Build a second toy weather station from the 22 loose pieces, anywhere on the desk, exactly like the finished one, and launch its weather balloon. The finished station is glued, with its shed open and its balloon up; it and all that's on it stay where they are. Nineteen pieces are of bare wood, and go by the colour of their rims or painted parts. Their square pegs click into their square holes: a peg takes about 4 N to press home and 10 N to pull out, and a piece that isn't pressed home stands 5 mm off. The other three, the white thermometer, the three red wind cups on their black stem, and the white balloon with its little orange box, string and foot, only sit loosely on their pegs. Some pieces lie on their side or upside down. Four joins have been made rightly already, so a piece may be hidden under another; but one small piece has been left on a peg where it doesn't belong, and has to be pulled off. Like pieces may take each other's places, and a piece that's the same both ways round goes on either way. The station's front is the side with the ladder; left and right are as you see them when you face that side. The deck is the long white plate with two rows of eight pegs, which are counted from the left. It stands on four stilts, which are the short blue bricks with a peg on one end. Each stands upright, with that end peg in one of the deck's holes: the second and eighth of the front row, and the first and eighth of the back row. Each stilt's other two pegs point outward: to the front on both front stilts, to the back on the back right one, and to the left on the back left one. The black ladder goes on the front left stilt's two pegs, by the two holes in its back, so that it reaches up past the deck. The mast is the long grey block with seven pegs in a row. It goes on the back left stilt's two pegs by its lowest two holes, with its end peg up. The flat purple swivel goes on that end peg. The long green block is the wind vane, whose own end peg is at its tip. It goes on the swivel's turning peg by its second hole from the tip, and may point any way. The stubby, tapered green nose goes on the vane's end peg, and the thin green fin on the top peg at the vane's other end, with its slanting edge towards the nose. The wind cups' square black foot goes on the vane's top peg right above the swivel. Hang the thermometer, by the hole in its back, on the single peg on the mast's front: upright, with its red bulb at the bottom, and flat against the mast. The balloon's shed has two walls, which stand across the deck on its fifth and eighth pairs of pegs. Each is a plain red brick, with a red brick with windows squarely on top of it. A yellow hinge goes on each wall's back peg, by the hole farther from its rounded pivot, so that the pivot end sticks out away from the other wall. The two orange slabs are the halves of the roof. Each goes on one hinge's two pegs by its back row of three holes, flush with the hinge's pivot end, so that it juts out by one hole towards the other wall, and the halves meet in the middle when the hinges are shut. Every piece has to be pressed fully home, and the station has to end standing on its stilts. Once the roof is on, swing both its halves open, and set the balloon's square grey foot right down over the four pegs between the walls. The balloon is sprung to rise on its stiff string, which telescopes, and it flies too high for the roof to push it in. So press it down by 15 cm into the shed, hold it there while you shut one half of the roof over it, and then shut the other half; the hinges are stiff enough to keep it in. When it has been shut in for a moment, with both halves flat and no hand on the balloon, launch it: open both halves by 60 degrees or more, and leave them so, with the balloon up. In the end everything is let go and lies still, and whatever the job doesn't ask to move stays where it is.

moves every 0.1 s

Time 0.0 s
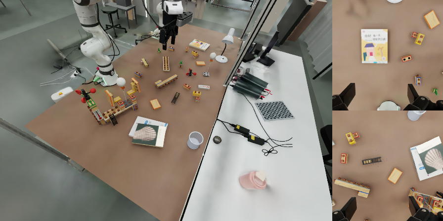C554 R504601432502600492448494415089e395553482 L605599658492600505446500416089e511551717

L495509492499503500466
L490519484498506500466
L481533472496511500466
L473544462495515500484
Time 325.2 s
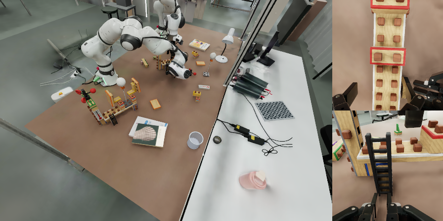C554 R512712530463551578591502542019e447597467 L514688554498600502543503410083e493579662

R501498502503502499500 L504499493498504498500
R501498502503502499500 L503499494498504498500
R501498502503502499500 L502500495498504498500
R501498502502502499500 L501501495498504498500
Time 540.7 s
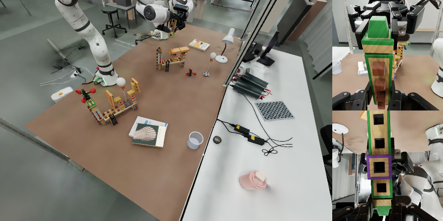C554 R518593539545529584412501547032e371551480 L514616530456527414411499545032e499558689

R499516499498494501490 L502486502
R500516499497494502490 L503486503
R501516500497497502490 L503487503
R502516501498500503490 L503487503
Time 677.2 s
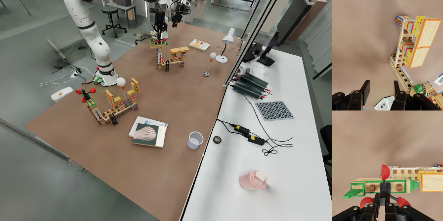C554 R488634545498600499592502540014e384550492 L522639606472583451544466417045e486552739

R500500500500500500514
R500500500500500500513
R500500500500500500513
R500499500500500500505
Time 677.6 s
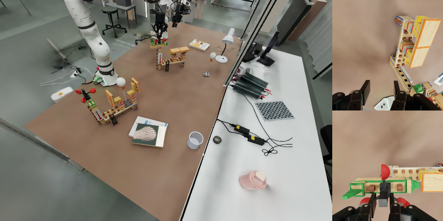C554 R488636545497600498592503539027e384550492 L522639606472583451544466417045e486552739

R499495501
R499492502
R499491502
R499491502
R499491502
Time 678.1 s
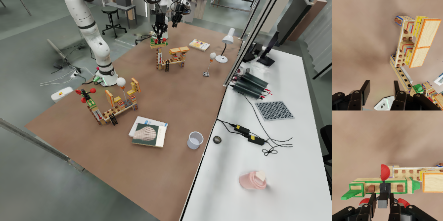C554 R488636545497600498592504539027e385550493 L522639606472583451544466417045e486552739

R499491502
R499492501
R498484500
R497475499
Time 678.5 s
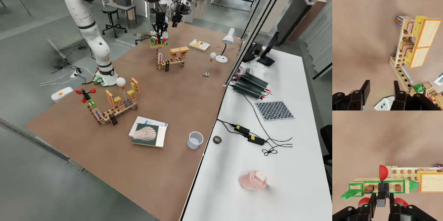C554 R488634546498600498592503540027e385550493 L522639606472583451544466417045e486552739

R498464499
R500457499502500500500
R522467499511501501473
R545479498519502503473
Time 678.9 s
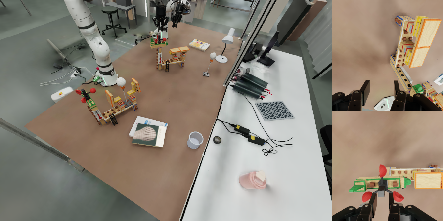C554 R490623547497600505592501539018e386551493 L522639606472583451544466417045e486552739

R568492494525503506475
R587501493528503507490
R597506495529503507500
R600509498528503508500
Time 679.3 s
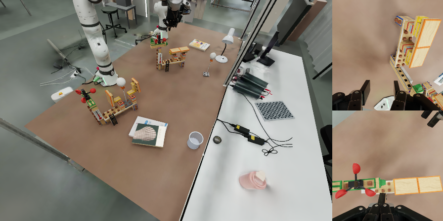C554 R511621545492592538594495533000e400554496 L522639606472583451544466417045e486552739

R591519501529502509500
R582528502530502509500
R564547502531501509500
R548560502532501509500
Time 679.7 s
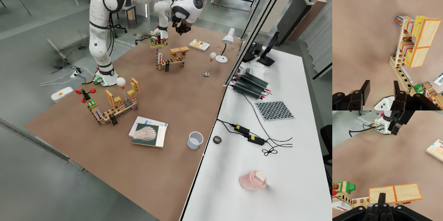C554 R534629545486572568596494526000e425567498 L522639606472583451544466417045e486552739

R530573503532501509500
R517579504531501509500
R508580505530501509500
R502580506530500510500
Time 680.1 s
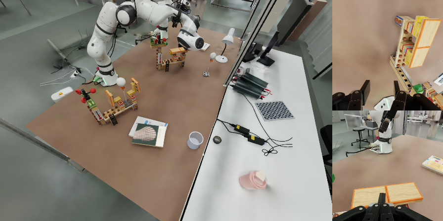C554 R540653545482543588597496522000e441582492 L522639606472583451544466417045e486552739

R500573505527500509500
R500567504525500508500
R501551509518499505500
R501538514514499504500
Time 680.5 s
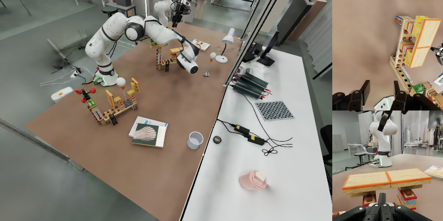C554 R539673546481518597598500520000e451598486 L522639606472583451544466417045e486552739

R501520514507498502500
R501508511503498500500
R500501507
R499499503
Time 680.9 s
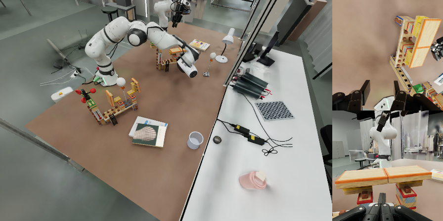C554 R540676548480512597598499520000e453604485 L522639606472583451544466417045e486552739

R498501502
R496503502
R496504502
R496504502
R496504502
R496504502
R496504502
R496504502
R496505502
R496505502
R497505502
R497505502
R497505502
R497505502
R497505502
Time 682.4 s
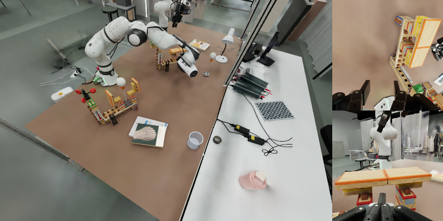C554 R540676548480512597598499521000e453604485 L522639606472583451544466417045e486552739

R497504502
R497503501
R498502500
R498502499
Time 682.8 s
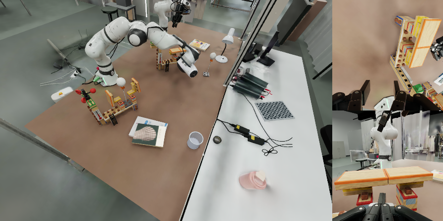C554 R539676549479512597598499521000e453604485 L522639606472583451544466417045e486552739

R499502499
R499502499
R496502505
R494502511
R491502518
R489501523
R492499519
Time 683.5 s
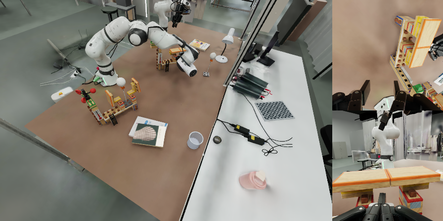C554 R537678554477512597597500523000e453604487 L522639606472583451544466417045e486552739

R494496513
R497487506
R499479501499503500500
R498475500499503500500
